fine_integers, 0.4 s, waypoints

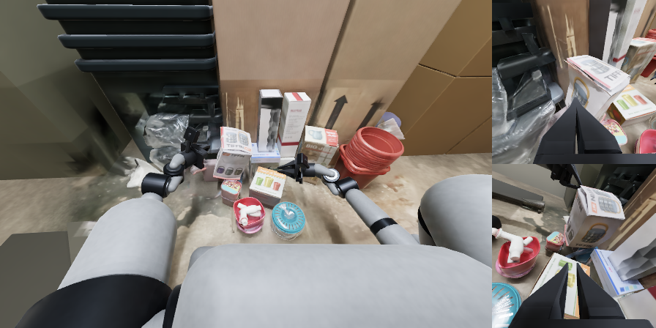R 514 -87 240, 24 94 -26, 93 -14 35, 13. L 549 210 330, 84 -48 -24, -52 -85 -12, 0. Base. Camera 66 59 736, 70 0 -72, 0 -100 1
51366,-8651,24030,-14072,-15969,-14526,1300,54944,20970,32976,21758,-7286,17687,0,0,0,0

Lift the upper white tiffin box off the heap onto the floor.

56584,-1843,27146,-16547,-15610,-14825,0,55568,21045,33165,21548,-6957,18249,0,-11,-1,2
